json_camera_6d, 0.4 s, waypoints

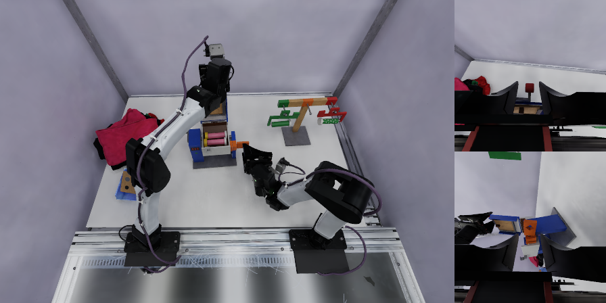R 76 -3 847, -8 -76 65, 2 65 76, 50. L -48 -270 806, -10 -66 74, 99 -11 4, 49. Camera 860, -2 -51 -86
{"right": {"position": [0.076, -0.003, 0.847], "rotation": [0.997, -0.074, 0.030, 0.025, 0.651, 0.759], "gripper": 0.050}, "left": {"position": [-0.048, -0.270, 0.806], "rotation": [-0.053, -0.743, -0.667, 0.993, -0.108, 0.041], "gripper": 0.049}}

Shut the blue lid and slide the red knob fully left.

{"right": {"position": [0.076, -0.003, 0.847], "rotation": [0.997, -0.073, 0.031, 0.024, 0.651, 0.759], "gripper": 0.049}, "left": {"position": [-0.047, -0.270, 0.805], "rotation": [-0.057, -0.744, -0.666, 0.993, -0.108, 0.036], "gripper": 0.044}}
